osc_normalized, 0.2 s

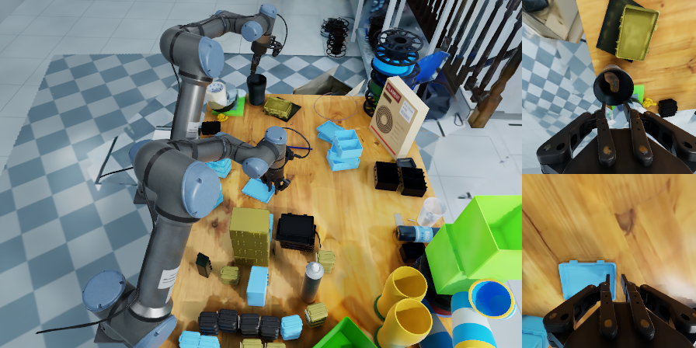R 481 231 28, 0 0 -100, 88 -48 0, 24. L 397 841 181, -22 4 -98, -20 -98 0, 36. Camera 426 -635 1159, 0 64 -77, 100 0 0

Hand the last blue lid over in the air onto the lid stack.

[0.002, 0.001, -0.032, 0.000, 0.000, 0.000, 0.45, 0.000, 0.000, 0.000, 0.000, 0.000, 0.000, 0.18]
